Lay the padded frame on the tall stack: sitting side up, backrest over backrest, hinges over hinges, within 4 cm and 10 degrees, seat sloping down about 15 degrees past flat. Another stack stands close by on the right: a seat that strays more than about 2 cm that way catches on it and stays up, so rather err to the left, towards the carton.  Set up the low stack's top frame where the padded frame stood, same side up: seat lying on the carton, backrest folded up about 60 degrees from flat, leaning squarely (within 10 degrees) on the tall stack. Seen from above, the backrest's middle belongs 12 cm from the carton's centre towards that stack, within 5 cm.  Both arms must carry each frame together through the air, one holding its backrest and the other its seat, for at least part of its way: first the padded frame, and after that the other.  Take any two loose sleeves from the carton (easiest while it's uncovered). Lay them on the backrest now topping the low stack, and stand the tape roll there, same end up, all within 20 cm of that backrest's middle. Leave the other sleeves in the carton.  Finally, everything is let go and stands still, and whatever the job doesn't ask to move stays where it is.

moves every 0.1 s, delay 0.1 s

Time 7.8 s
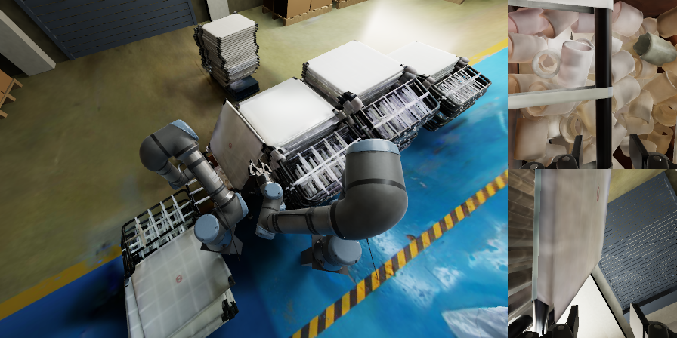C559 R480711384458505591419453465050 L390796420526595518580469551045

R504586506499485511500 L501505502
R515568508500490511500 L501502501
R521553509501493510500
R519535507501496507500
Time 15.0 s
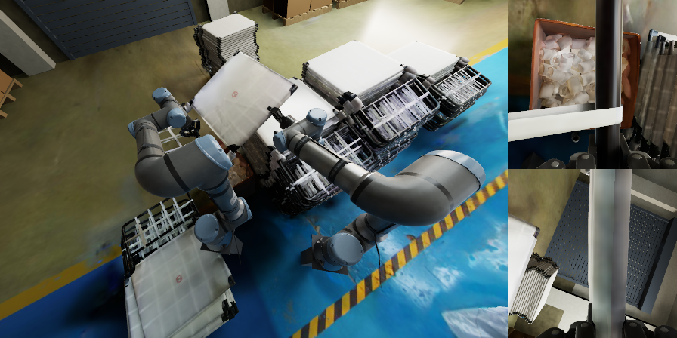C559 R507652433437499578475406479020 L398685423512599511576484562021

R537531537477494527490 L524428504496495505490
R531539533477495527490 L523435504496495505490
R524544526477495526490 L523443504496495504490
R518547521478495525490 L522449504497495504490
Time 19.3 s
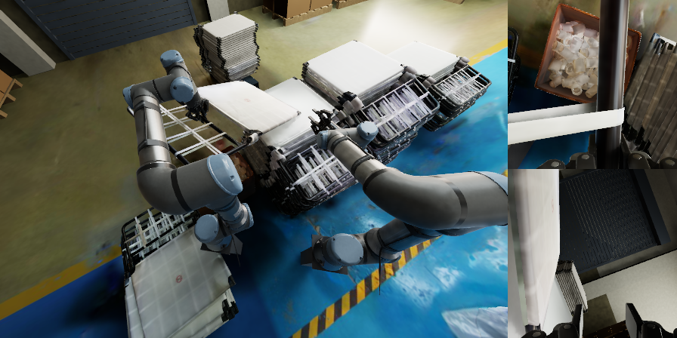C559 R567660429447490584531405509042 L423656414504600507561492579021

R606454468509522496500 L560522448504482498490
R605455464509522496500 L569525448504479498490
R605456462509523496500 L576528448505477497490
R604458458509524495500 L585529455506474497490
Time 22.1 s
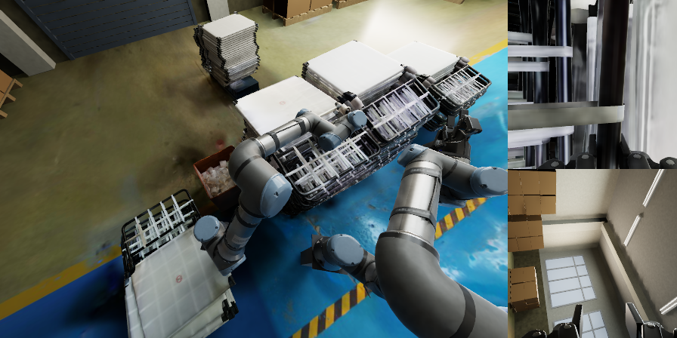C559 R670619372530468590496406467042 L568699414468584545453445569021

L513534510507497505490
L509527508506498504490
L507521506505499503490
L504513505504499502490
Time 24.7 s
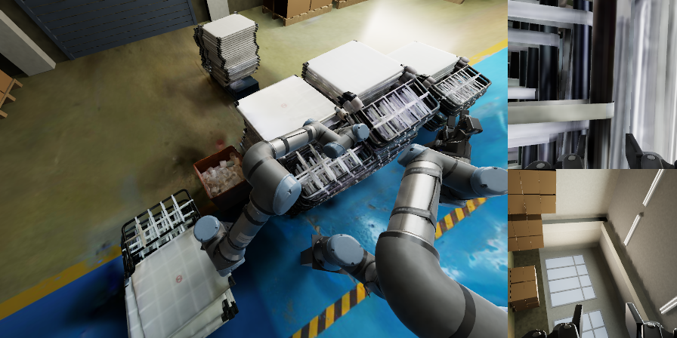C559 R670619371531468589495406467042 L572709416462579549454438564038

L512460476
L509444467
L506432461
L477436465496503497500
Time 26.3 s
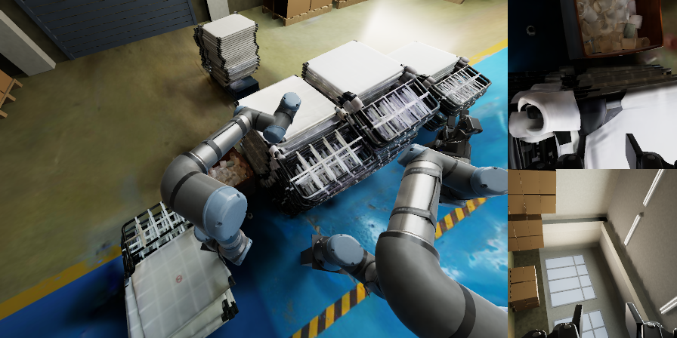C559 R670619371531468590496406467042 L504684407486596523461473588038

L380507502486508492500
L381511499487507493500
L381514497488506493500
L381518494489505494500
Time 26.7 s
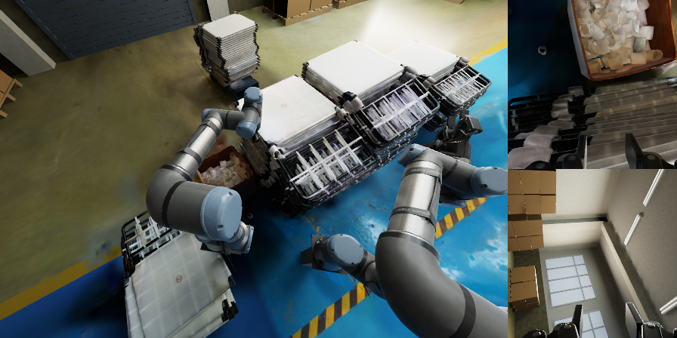C559 R670619371531468590496406467042 L479686407492599513465485592038

L382522491490505495500
L382526488492504496500
L383530486493503496500
L385534483494502497500
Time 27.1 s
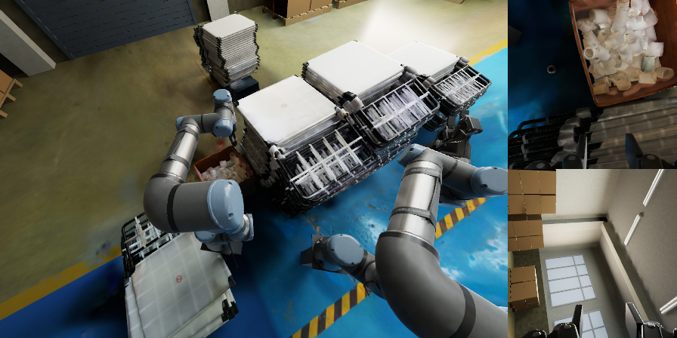C559 R670619371531468590496406467042 L450691405497600505468495595038

L386538481496501497500
L388541479497500498500
L389544476
L390546475499498500500
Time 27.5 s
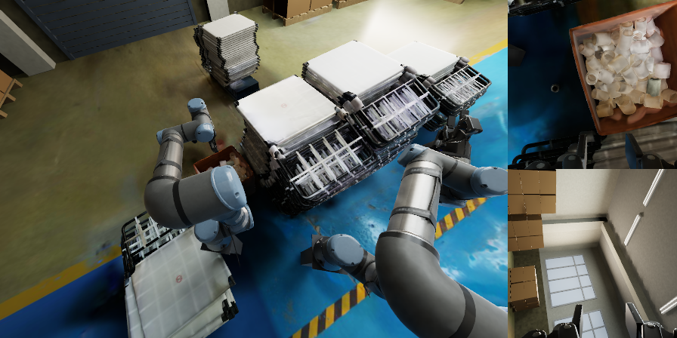C559 R670619371531468590496406467042 L423699401500600501469499595038

L391549473
L391550473
L391551472500498500500
L392551472500497500500
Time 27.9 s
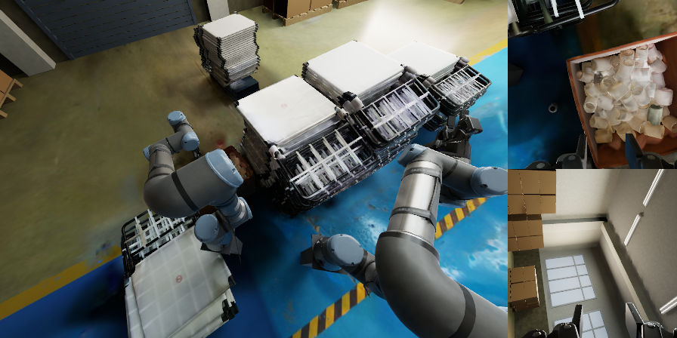C559 R670619371531468590496406467042 L393712394500600500468500595038

L392552471
L393553471500497500500
L394555471500497500500
L395556470499496500500
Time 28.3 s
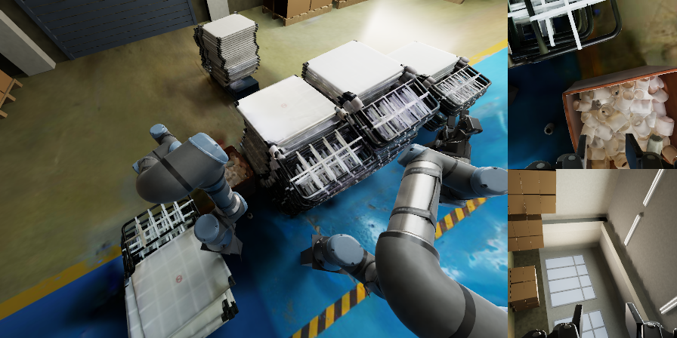C559 R670619371531468590496406467042 L367724388500600500466500594038

L395557470499496500500
L396559470499495500500
L397560469499495501500
L398563469500494501500
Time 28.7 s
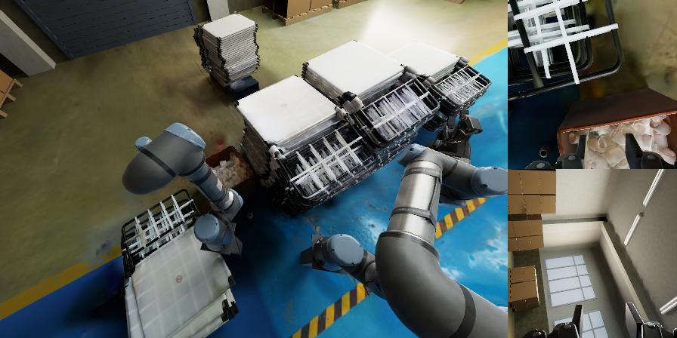C559 R670619371531468590496406467042 L345736381501600500463500593038

L400565468500493501500
L402568467500492500500
L404570466499491500500
L407573465499491500500
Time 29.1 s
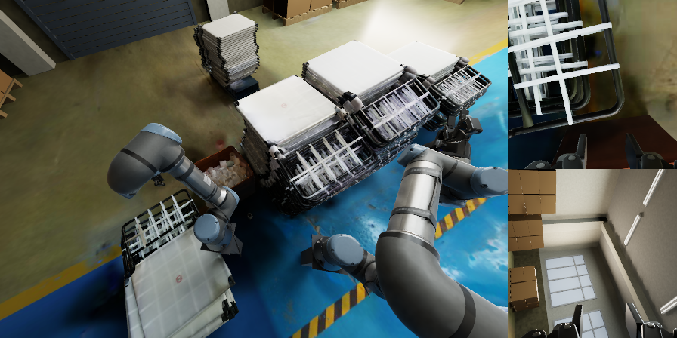C559 R670619371531468590496406467042 L318753373500600500457500590038

L409575465499490500500
L411577464499489500500
L412579464499489500500
L417578466499489500500
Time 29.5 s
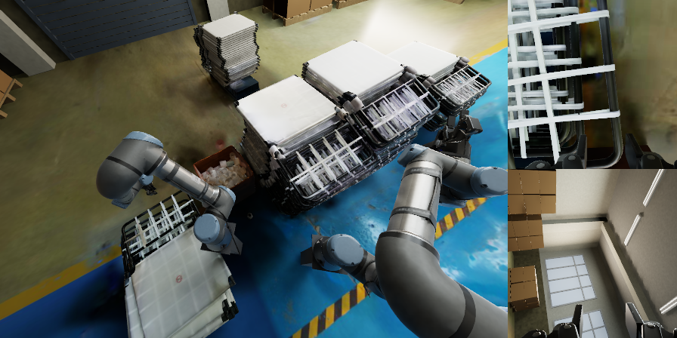C559 R670619371531468590496406467042 L297771364501600499449501586038

L422578467499490500500
L439575474499492500500
L453573479499494500500
L471565486499496500500
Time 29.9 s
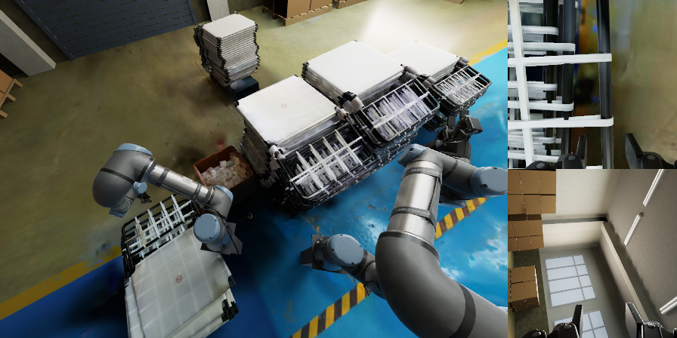C559 R670619371531468590496406467042 L281787358501600499443502582038

L483557491
L491541495
L496527497
L498515498
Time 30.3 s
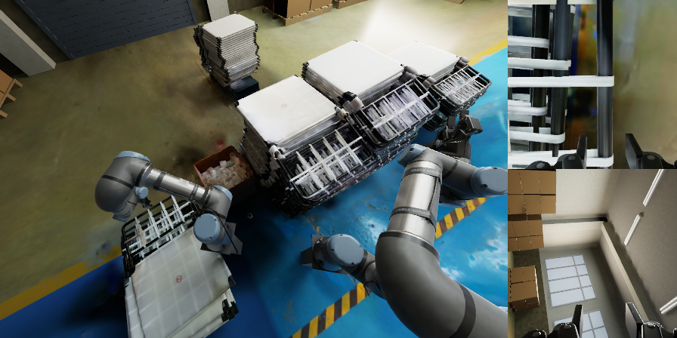C559 R670619371531468590496406467042 L275801355501600498441502581038

L499508499
L500504499
L500503499
hold
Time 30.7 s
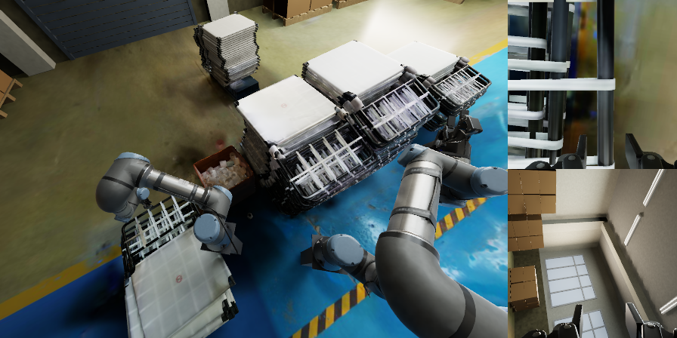C559 R670619371531468590496406467042 L275803355501600498441502581038

hold
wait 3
L500508501500500500495
L500516501500500500495
L499524502500500500495
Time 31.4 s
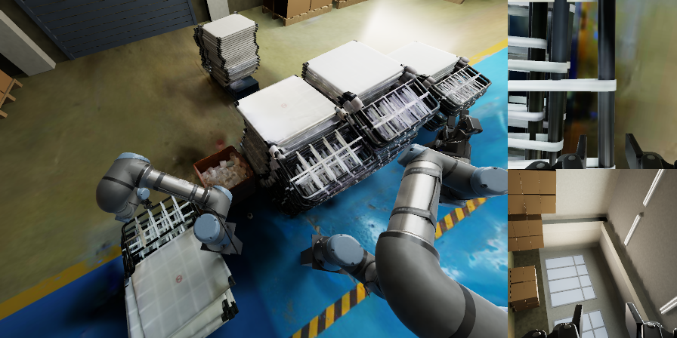C559 R670619371531468590496406467042 L275805355501600498441502581038

L499529502
L499530502
L500530501
L500527501
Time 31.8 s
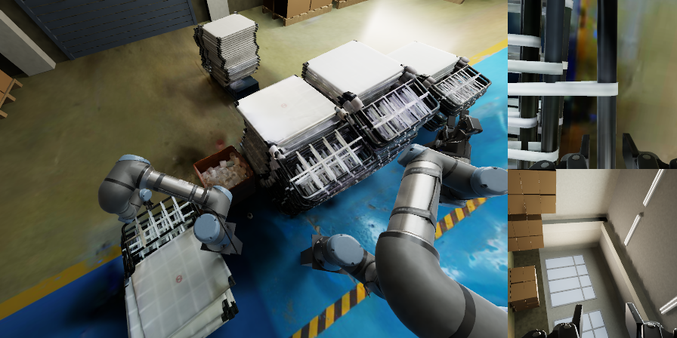C559 R670619371531468590496406467042 L275811355501600498441502581033

L500524501
L500520501
L500516501
L500511501
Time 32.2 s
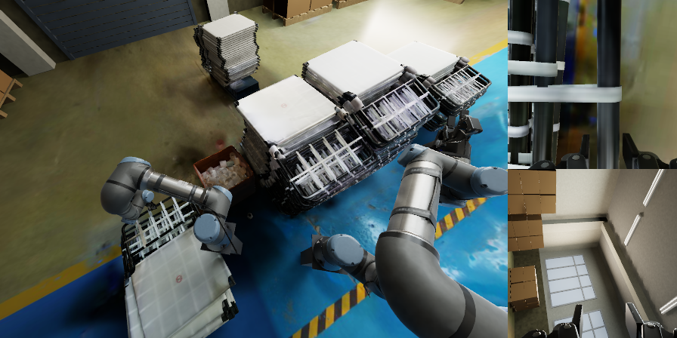C559 R670619371531468590496406467042 L275817355501600498441502581033

L500506501
L500503501
hold
hold
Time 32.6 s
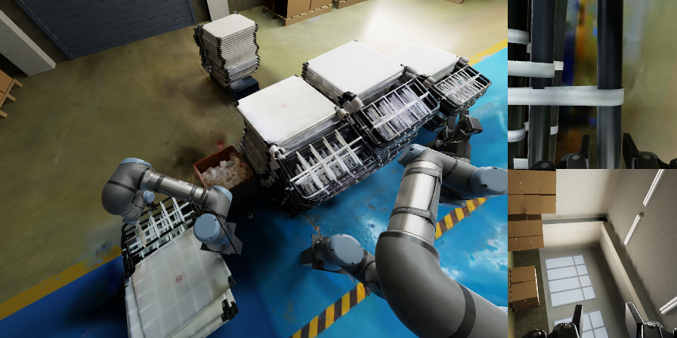C559 R670619371531468590496406467042 L275819355501600498441502581033

hold
L500500501501501500467
L500500501501501500467
L501500501501501500467
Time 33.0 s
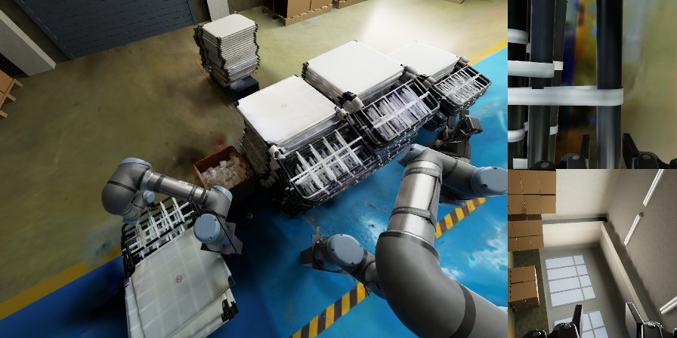C559 R670619371531468590496406467042 L275819355501600498441502581033

hold
L501493500500500500478
L501486500500500500481
L503479507500501500481
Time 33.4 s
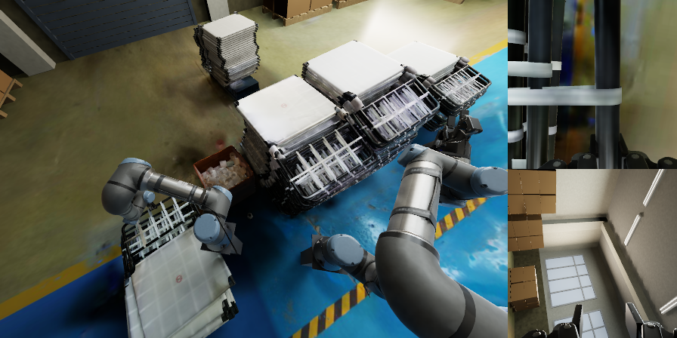C559 R670619371531468590496406467042 L275818355501600499442502581019

L504473513500502500481
L507476528500505500490
L509480542500507500490
L511486556500509500490
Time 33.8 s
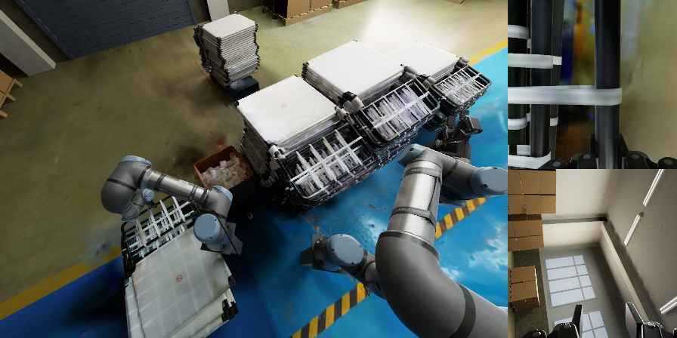C559 R670619371531468590496406467042 L277814359502600498444502582019

L513490566500510501490
L514493572500511501490
L516495574501512501490
L517500571500512500490
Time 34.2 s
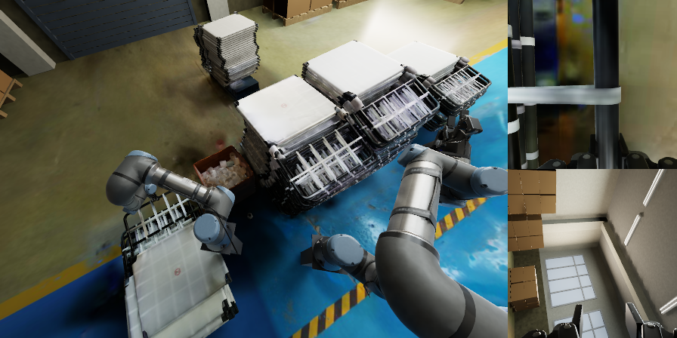C559 R670619371531468590496406467042 L279812373501600498450502586019

L516502568501511500490
L513511555500509500490
L510519543500507500490
L507523529500505500490
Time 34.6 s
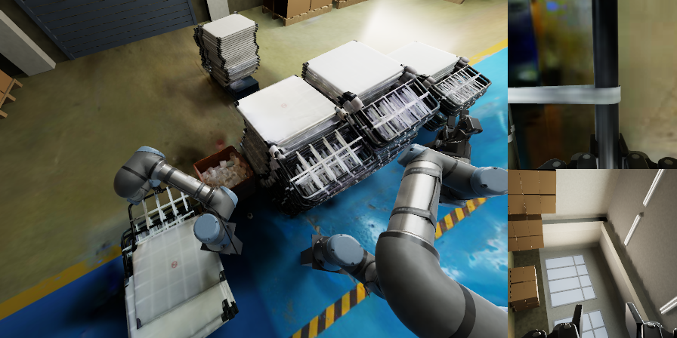C559 R670619371531468590496406467042 L283813389501600498458502591019

L504525518
L503519511
L501513506
L501507504
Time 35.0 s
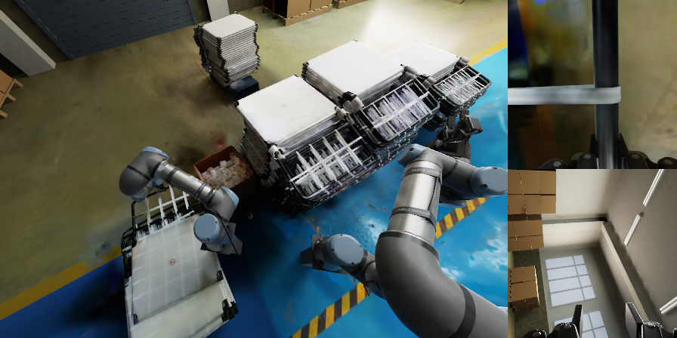C559 R670619371531468590496406467042 L284819393501600497460503592018

L500503503
L500501503
L500500503
L500500503
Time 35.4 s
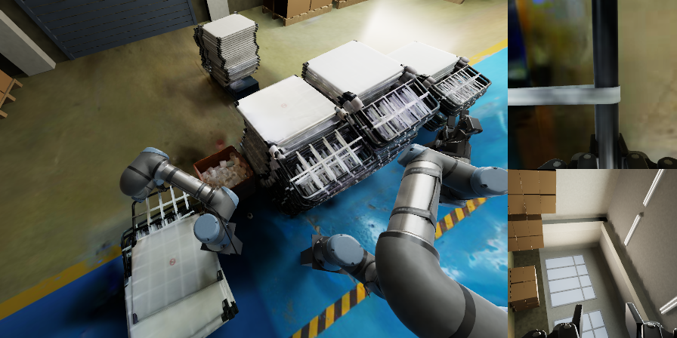C559 R670619371531468590496406467042 L284820393501600497461503592018

L500500503
L500499503
L500499502501500500540
L500499502501500500540
L500499502501500500540
L500499502501500500540
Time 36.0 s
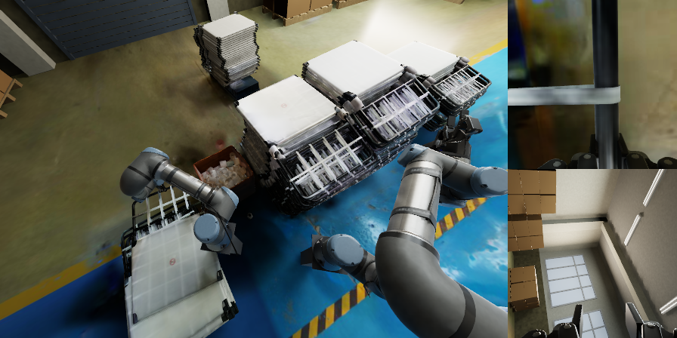C559 R670619371531468590496406467042 L284820394501600498461502592022

L500499501500500500536
L500499500500500500521
L500499500500500500506
hold
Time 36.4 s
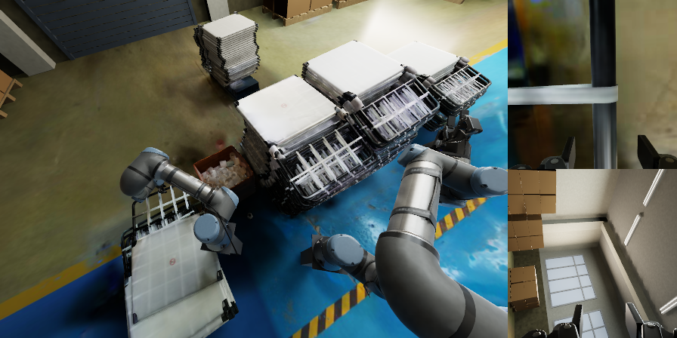C559 R670619371531468590496406467042 L284820394501600498461502592060

hold
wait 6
L500491500
L500482500
L501467500
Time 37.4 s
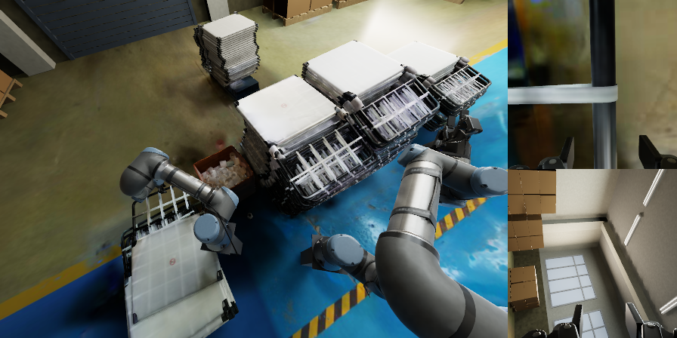C559 R670619371531468590496406467042 L284819394501600498461502592061

L501454500
L508440503500503500500
L515429506499506501500
L539435517497517502500
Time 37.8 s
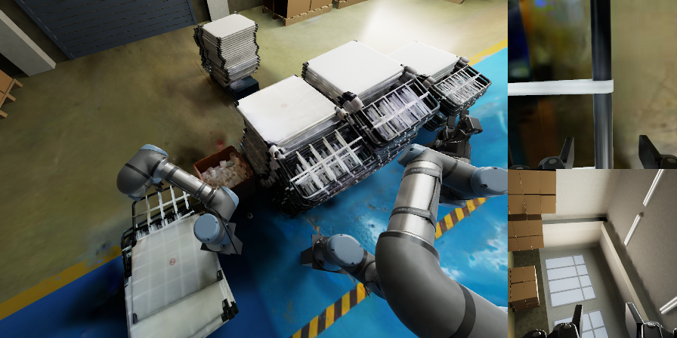C559 R670619371531468590496406467042 L284807394501600498462502592061

L560445526496526503500
L580461535494534504500
L592474540494540505500
L599483543493543506500
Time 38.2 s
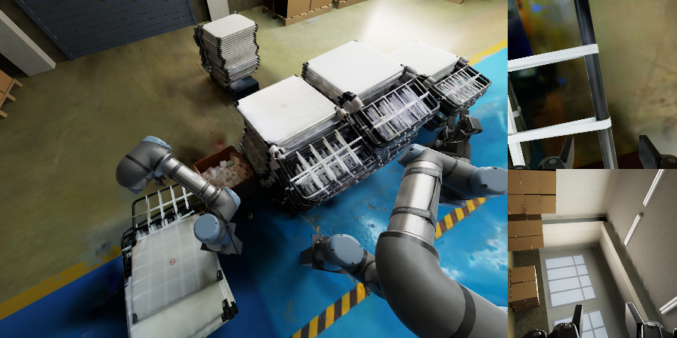C559 R670619371531468590496406467042 L299794401497600495483505598061

L603488545493545506500
L604490546493545506500
L605491546492546506500
L605491546492546506500
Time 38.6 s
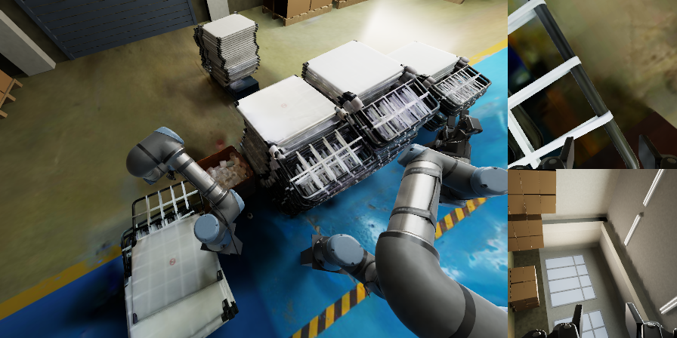C559 R670619371531468590496406467042 L324791413490599491520511598061

L605491546492546506500
L606491546493546506500
L606492546493546506500
L604498546493545506500
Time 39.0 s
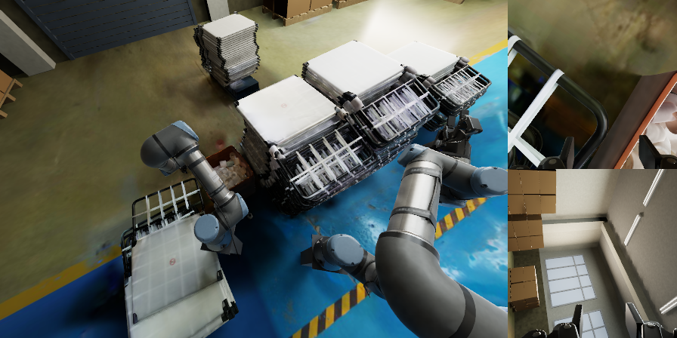C559 R670619371531468590496406467042 L349789424482598490554518582061

L603504545493544506500
L584524537494536505500
L566544529495528504500
L543557518496519502500
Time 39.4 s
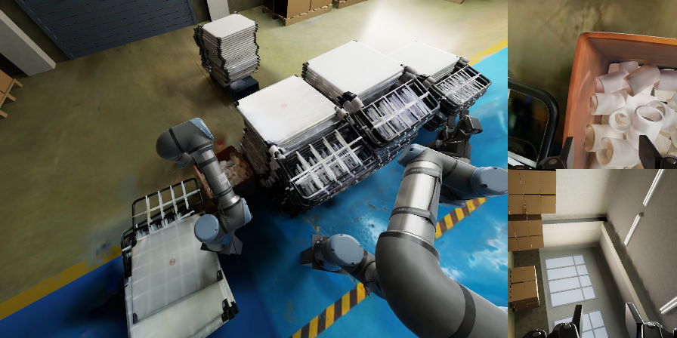C559 R670619371531468590496406467042 L372791435474596493577525558061

L525562511498511501500
L513556505499506501500
L507549502
L503535500
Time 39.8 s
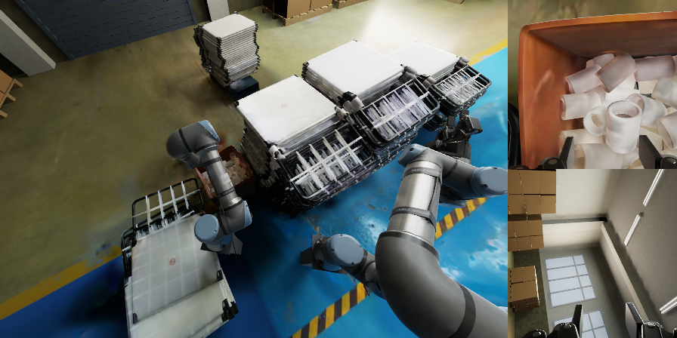C559 R670619371531468590496406467042 L377804437473596494582527551061

L502523500
L501514500
L500508500
L500505500
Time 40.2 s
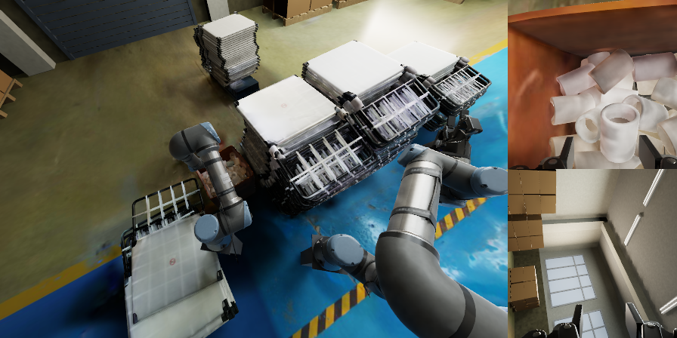C559 R670619371531468590496406467042 L378809438472596494582527550061

L500503499
L500502499
hold
hold
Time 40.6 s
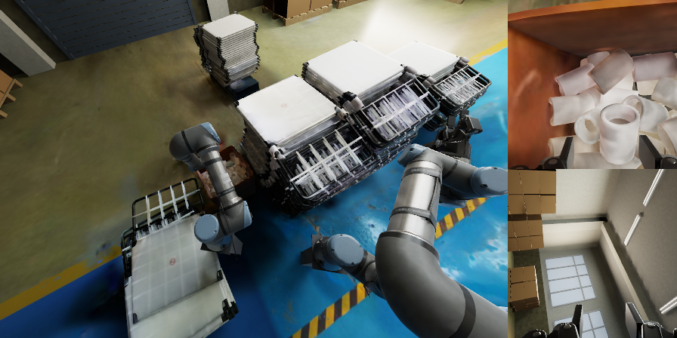C559 R670619371531468590496406467042 L378810438472596494582527550061

hold
L500509501
L501517503
L501526504
L501532505
L501535504
L501536503
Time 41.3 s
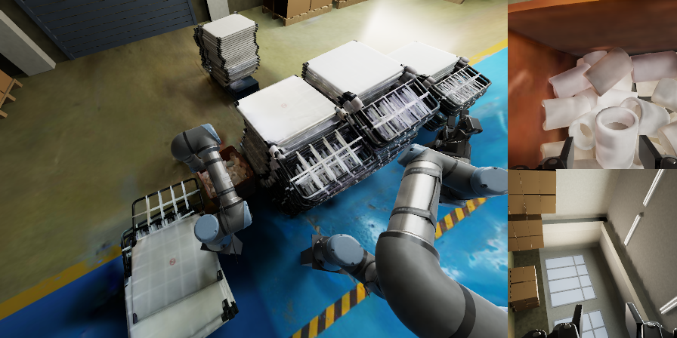C559 R670619371531468590496406467042 L378816438472596494582527550061

L501533502
L500529502
L500524501
L500520501
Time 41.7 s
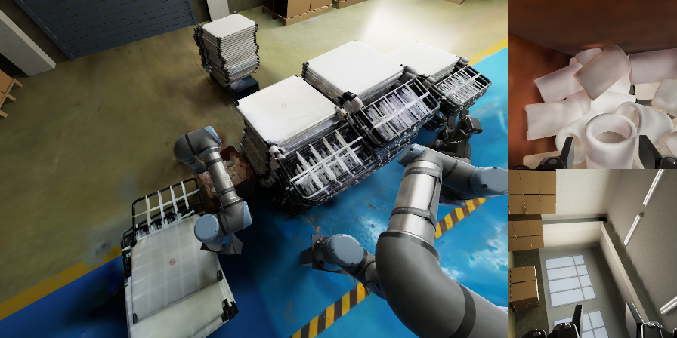C559 R670619371531468590496406467042 L378824439472596494582527550061

L500513501
L500508501
L500504501
L500502500
